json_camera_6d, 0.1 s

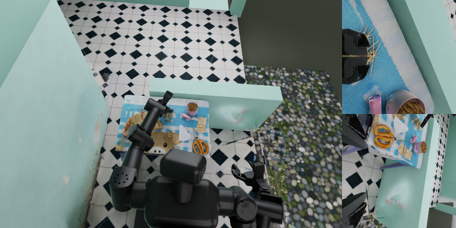R 402 277 1154, -13 -40 91, 99 -15 8, 82. L -12 -36 1524, 30 3 95, 82 50 -27, 4. Camera 1347, 1 -49 -87
{"right": {"position": [0.402, 0.277, 1.154], "rotation": [-0.104, -0.904, -0.414, 0.986, -0.148, 0.075], "gripper": 0.082}, "left": {"position": [-0.012, -0.036, 1.524], "rotation": [0.486, -0.864, -0.130, 0.821, 0.502, -0.272], "gripper": 0.004}}

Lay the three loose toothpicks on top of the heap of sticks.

{"right": {"position": [0.402, 0.277, 1.154], "rotation": [-0.104, -0.904, -0.414, 0.986, -0.148, 0.075], "gripper": 0.082}, "left": {"position": [-0.012, -0.038, 1.523], "rotation": [0.487, -0.864, -0.132, 0.821, 0.504, -0.270], "gripper": 0.016}}
